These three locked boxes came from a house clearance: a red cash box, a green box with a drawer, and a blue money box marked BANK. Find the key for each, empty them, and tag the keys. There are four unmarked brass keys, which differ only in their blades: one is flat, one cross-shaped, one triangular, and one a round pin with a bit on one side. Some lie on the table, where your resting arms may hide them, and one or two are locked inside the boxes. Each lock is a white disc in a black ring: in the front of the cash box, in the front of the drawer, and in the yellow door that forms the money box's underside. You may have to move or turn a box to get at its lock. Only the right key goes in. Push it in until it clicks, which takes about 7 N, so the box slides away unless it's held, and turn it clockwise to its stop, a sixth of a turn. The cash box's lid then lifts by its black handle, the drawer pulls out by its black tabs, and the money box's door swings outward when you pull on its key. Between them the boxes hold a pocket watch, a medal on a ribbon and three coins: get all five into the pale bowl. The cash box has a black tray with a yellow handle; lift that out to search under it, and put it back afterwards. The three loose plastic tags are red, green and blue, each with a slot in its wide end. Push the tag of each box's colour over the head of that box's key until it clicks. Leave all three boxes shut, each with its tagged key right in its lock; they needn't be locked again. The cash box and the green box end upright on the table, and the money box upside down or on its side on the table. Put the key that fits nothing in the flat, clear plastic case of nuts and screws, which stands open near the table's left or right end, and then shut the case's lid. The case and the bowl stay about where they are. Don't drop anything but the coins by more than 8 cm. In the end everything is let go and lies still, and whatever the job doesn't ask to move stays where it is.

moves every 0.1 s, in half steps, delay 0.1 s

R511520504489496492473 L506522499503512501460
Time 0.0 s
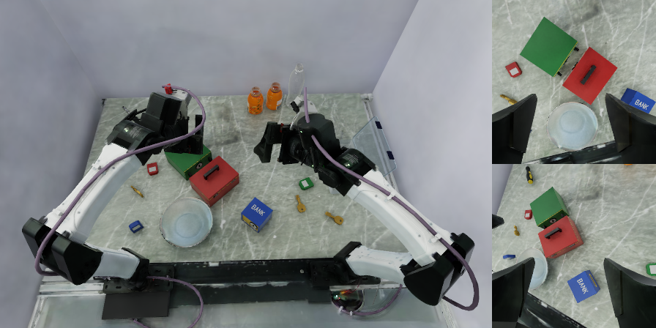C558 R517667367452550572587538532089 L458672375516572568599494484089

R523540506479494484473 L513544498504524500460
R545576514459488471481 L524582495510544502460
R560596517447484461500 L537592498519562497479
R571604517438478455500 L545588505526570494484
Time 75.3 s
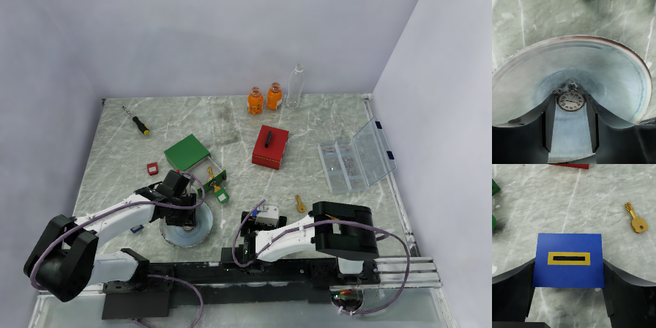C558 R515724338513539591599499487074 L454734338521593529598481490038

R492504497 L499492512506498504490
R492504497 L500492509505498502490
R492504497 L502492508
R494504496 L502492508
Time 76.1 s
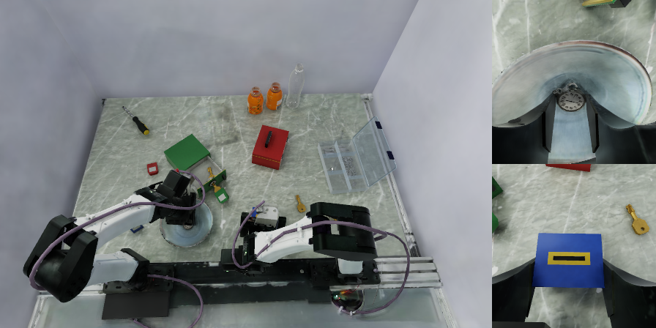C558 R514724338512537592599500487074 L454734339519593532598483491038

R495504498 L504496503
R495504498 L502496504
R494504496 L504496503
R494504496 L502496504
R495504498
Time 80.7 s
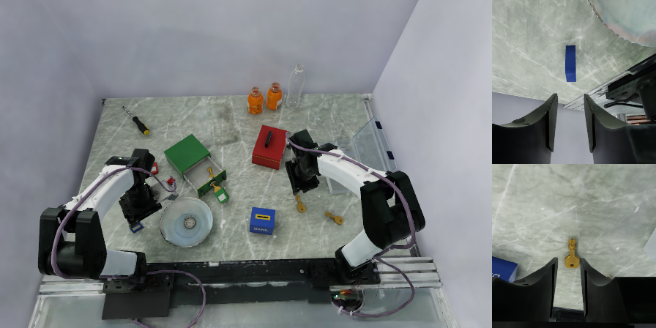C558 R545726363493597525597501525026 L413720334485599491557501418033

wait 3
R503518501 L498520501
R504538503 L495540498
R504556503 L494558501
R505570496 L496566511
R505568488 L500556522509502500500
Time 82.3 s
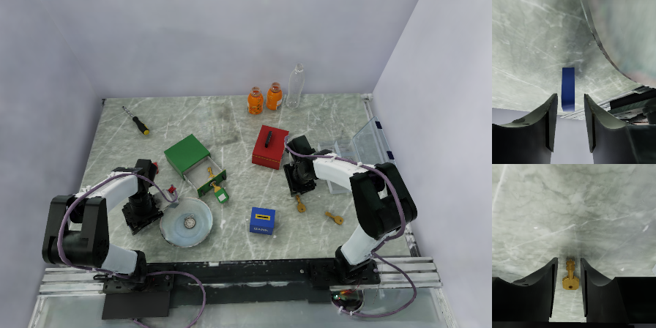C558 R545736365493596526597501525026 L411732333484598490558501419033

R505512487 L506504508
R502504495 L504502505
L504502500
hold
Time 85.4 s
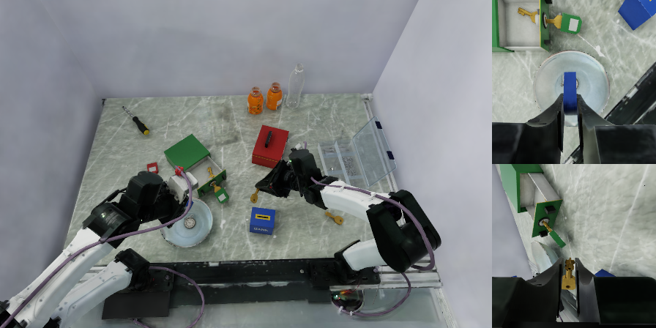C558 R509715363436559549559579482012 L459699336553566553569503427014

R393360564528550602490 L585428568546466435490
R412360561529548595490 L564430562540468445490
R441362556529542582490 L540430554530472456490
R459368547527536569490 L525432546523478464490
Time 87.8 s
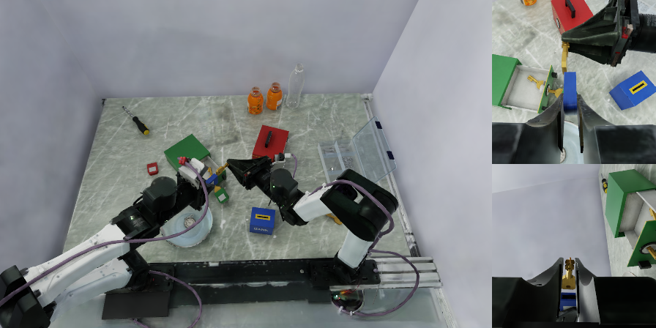C558 R488694373435507576495599487012 L476691353559530574579495439014

R500506500
R500504500 L501504497
R500504500 L500504496
L500504496
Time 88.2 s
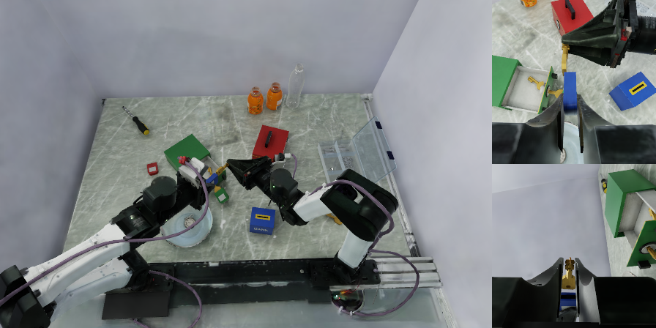C558 R488695373435508576496599486012 L476691353559530575579496439014

L500504496
L499504498
L499504498
L499504498
L496502506493502504490
L495502516487502509490
L494500519488502508490
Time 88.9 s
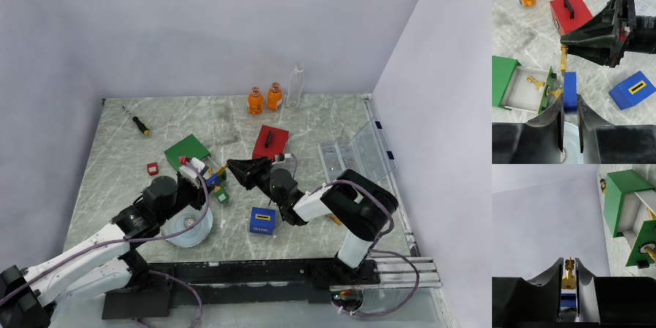C558 R488695373435508576496599486012 L476690353560532573578495438014

L495506513492502506490
L496514502495502503490
L499516503495502503490
L500514509
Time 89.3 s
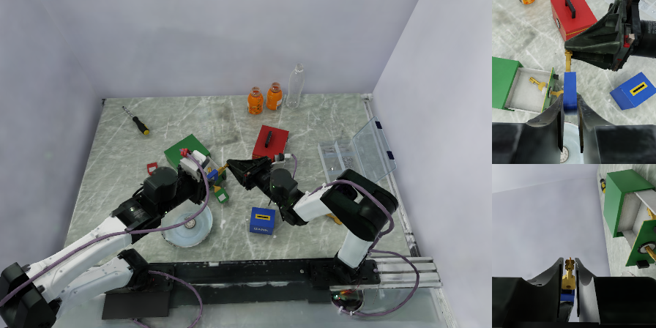C558 R488695373435508576496599486012 L476689355560535572578495437014

L502514513
L505506515
L508498516
L509492518
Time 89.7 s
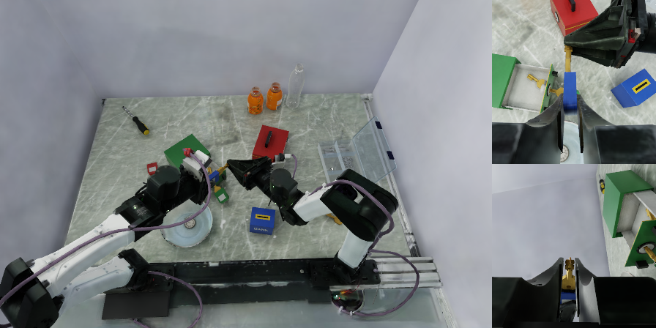C558 R489695373436509576496599486012 L477692356559538571578495438014

R498496496 L510490520
R496494495 L508488516
R495494494 L507488514505498496490
R493494490 L506488513506500495490
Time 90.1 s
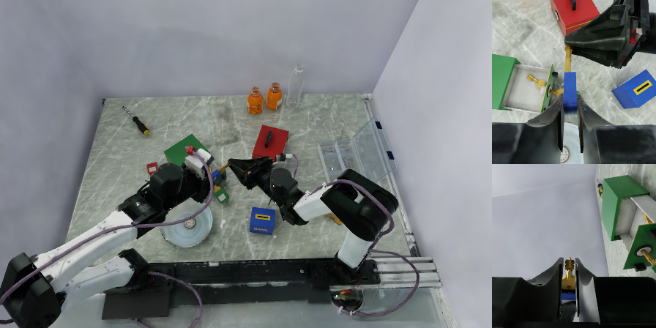C558 R489696374437509577497599485012 L477693357559540570578495438014

R493494490 L505488511506498495490
R494494492 L505488511506500495490
R494494492 L505488511506500495490
R494494492 L505488511506498495490
R493494490 L505488511505500496490
R493496490 L504490507
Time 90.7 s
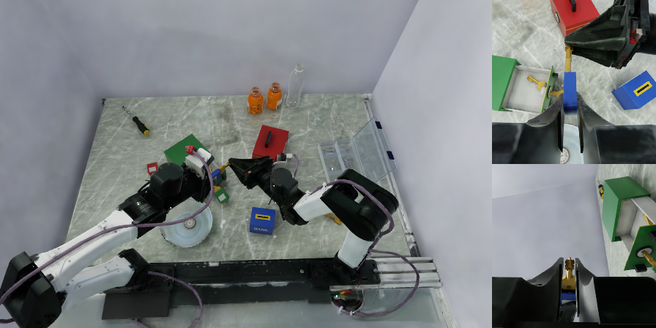C558 R490695374438509578496599486012 L477692357559539571578495438014

R490498489502494499490 L503492505
R489498487502494499490 L502492504
R489498487502492499490 L502492504
R489500487502492499490 L502492504
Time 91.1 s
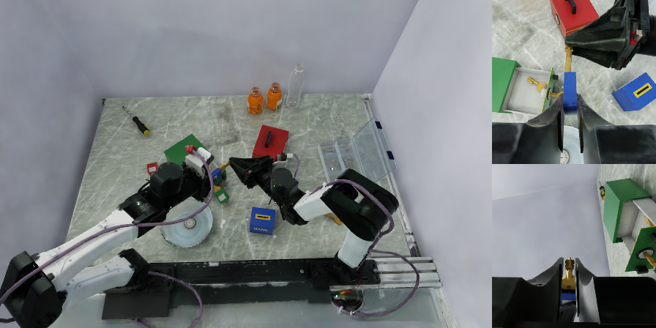C558 R490695375438508578495599486012 L478692358560538571578495438014

R489500487502492499490 L502494504
R489500487502492499490 L502494504
R489500487502492499490 L502494504
R489500487502492499490 L502494504
R488500486502492499490 L502494504
R489500487502492499490 L502494504
R488502486500492500490 L501494502
R488502486500492500490 L501494502
R488500486500492500490 L501494502
R488502486502492499490 L490494489
R488502486502492499490 L480492477
R488502486500492500490 L470492466
R490512489498494496490 L462500454
R498520496495498494490 L470518452495498504490
R505522506494504492490 L483534452493498508490
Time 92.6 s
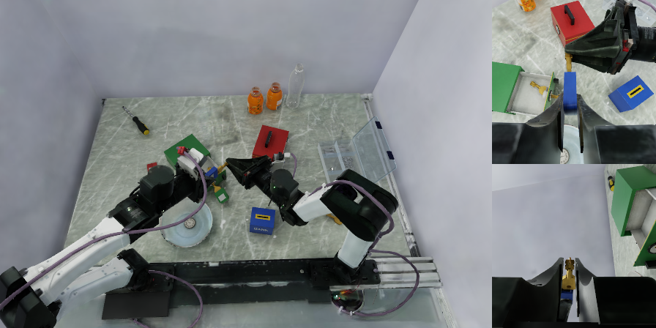C558 R487692371433504574493599489012 L476685355562530573577494437014

R515522517494510492490 L495546458487498511490
R518520522496514493490 L500556460484496512490
R521514525497516495490 L491558473484494512490
R522508527500516496490 L482558482484490512490
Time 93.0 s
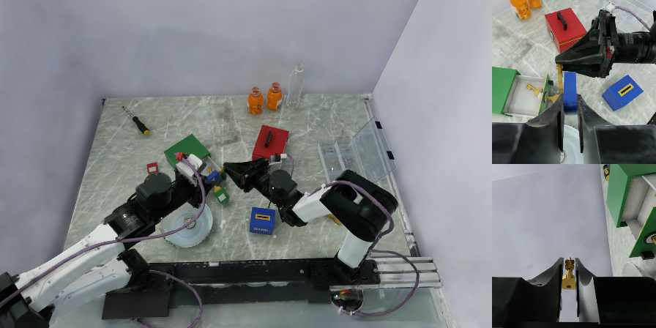C558 R486694369430507571495599486012 L478683350565527571575495434014

R519506524499514498490 L479560499482490513490
R516502519499512498490 L480560510484490512490
R512500516500510500490 L484560517484492512490
R511500513500506500490 L485552519486494512490
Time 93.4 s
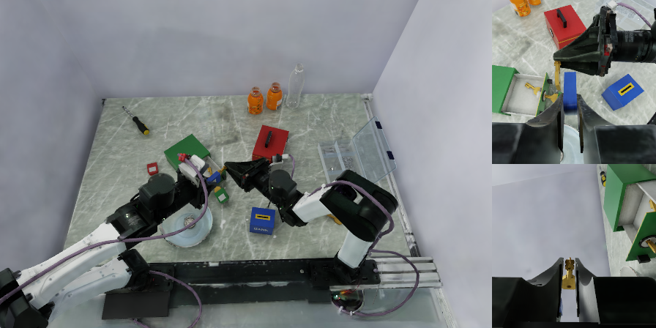C558 R487695371434508574497599486012 L478686352562530573577495436014

R505496506 L486542507488496508490
R503496501 L487534497490500507490
R499496498 L488530490490500507490
R498496496 L486532489490500507490
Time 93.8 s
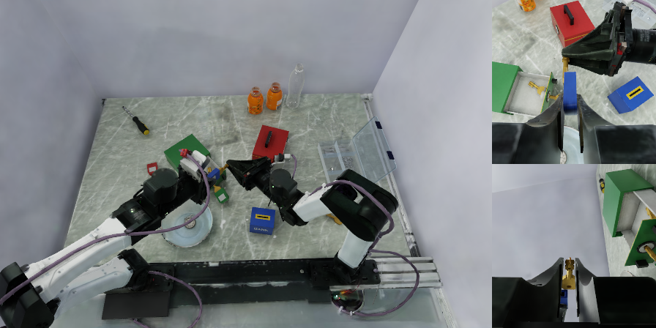C558 R488695372435508576496599486012 L477687355561530573578495438014

R498496496 L486534489489500510490
R498498496 L485534487489500510490
R498496496 L487534486489500510490
R498498496 L488534486489500510490
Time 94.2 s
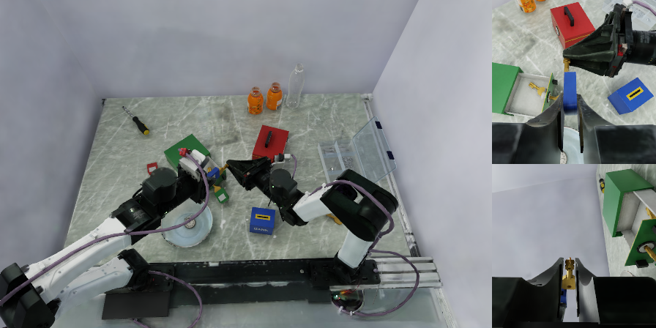C558 R488695372435508576496599486012 L477687355561530573578494437014

R498498496 L487534486489500510490
R498498496 L487534486489500510490
R499498498 L488534488491500509490
L490528489493500508490
L491522491494500505490
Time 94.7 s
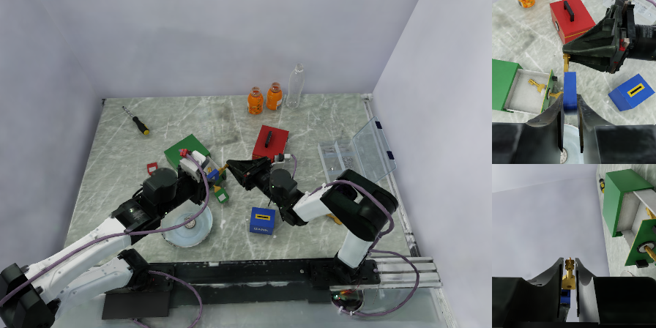C558 R488695372435508576496599486012 L476689354560534572578495437014

L495514494
L498508496
hold
hold
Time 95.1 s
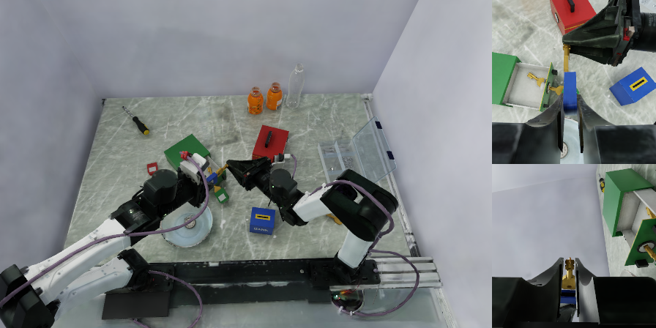C558 R488695372435508576496599486012 L475691353560537571578495438014

hold
L501496502
L501496502
L503496501
L501496502
L501496502
L501496502
L501496502
L504494507
L504492513502498499490
L503492516
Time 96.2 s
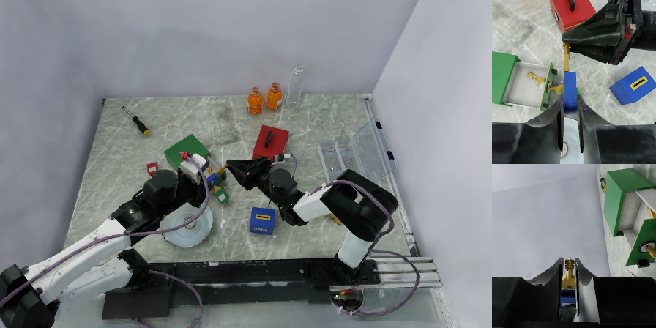C558 R488695372435508575496599486012 L475692354559537571578495438014

L503492516
L505486515
L507484514
L512484516
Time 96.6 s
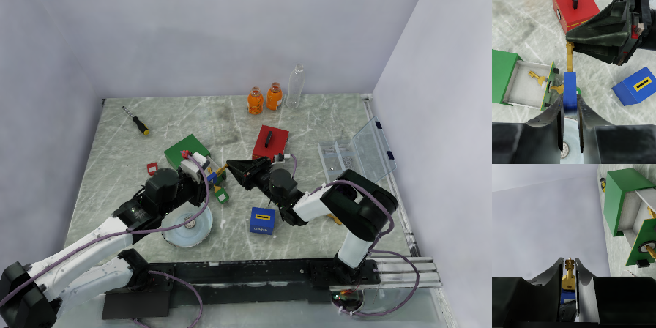C558 R488695372435508575496599486012 L475693355558538572579495439014

L514484520
L515482522
L517478521505502497490
R496500495 L518474522505502497490
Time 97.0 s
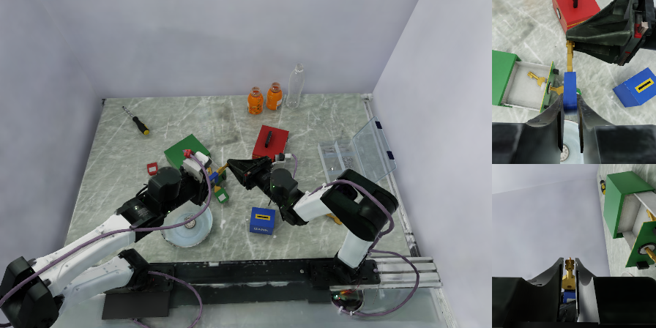C558 R489695373436508577496599486012 L476694356558539571579495439014

R495500494 L518470522507502496490
R494500492 L517466521507500496490
R491498491 L515466517509502496490
R490498489501494502490 L512464516509502496490
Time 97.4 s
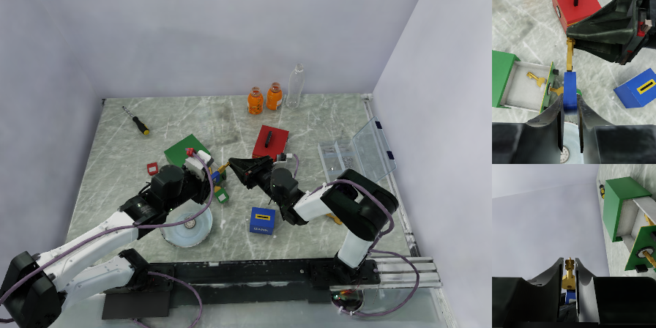C558 R490695374438508578496599486012 L477695357558540571579495439014

R490496489501494502490 L512464516509502496490
R490498489501494502490 L513464514509500496490
R490498489501494502490 L513464514509500496490
R490498489501494502490 L512464514508500494490
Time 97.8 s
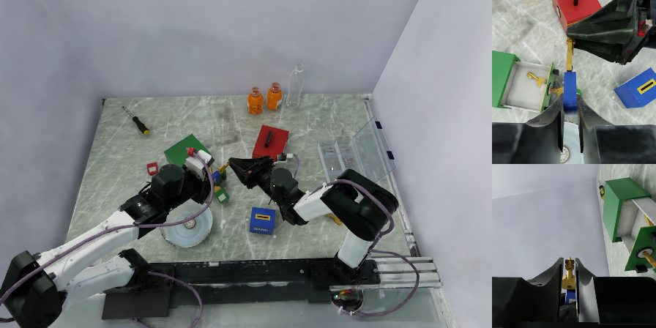C558 R490695374438508578496599486012 L477695357558541571579495439014

R489498487500492500490 L511466513510500493490
R489502487500492500490 L510470511510500493490
R488504486499492498490 L509472509510500493490
R488504486499492498490 L509472509508500494490
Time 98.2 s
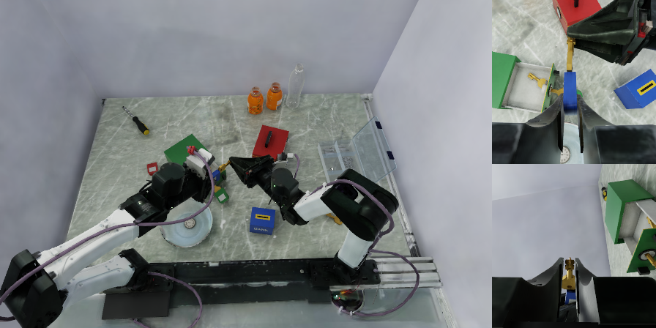C558 R490694375439506579494599487012 L477694358558541571579496438014

R488504486499492498490 L509474509508500494490
R488504486499492498490 L509474509508500494490
R488504486499492498490 L509474509508500494490
R488504486499492498490 L509474509508500494490
R488506486499492498490 L509474509508500494490
R488504486499492498490 L509474509508500494490
R488506486499492498490 L509474509508500494490
R488506486499492498490 L509474509508500494490
R488506486499492498490 L509476509508500494490
R488506486499492498490 L509476509508500494490
R488506486498492496490 L509476509508500494490
R488506486499492498490 L509476509508500494490
R488508486498492496490 L498476496508500494490
R488508486498492496490 L489474483508500494490
R488508486498492496490 L478474469508500494490
R489508487498492496490 L468482458506500495490
R504512505 L473506455
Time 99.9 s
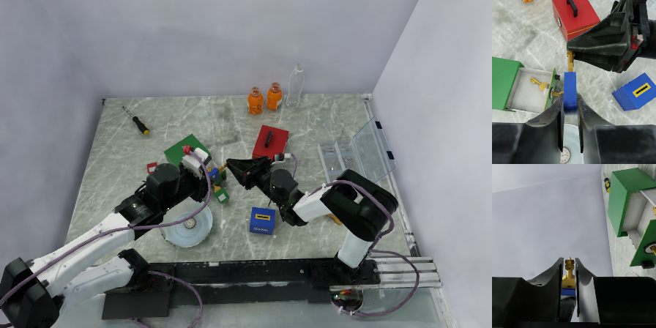C558 R487691371433503574492599489012 L476688355560535572578495437014

R512524516494508492490 L485518461
R516530523493512490490 L498528465495498504490
R516528523493514490490 L504536467492496506490
R519512524498514496490 L495548476488494508490
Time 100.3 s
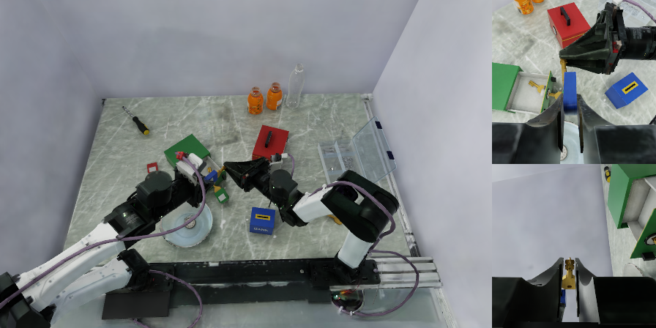C558 R486695369431508572497599486012 L477684351563529572575496435014

R515500522501512502490 L486552485485490510490
R514492520504512503490 L479554503485490510490
R511492517504510503490 L481556516485490510490
R509490513504508505490 L484556521487492509490
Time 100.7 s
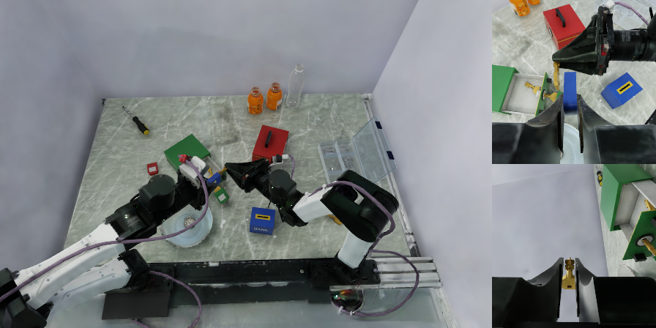C558 R487696371433510574498599485012 L478684351562530572576496436014

R507490510504504505490 L488552521487494509490
R503490505 L490544507490498507490
R501490502 L488540499490500507490
R498492496 L486536494490500507490
